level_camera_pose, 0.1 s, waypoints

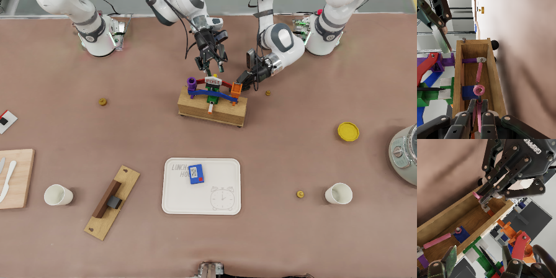R 10 907 599, 28 32 -91, 75 -67 0, 60. L 83 980 562, -84 13 -53, 12 99 5, 8. Camera 1050, -2 94 33, 100 2 0
R502727400528532409575433500060 L521745391416513447512599505008

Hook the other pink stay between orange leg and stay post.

R502727400528531409574433500060 L520745390415514449513599507000
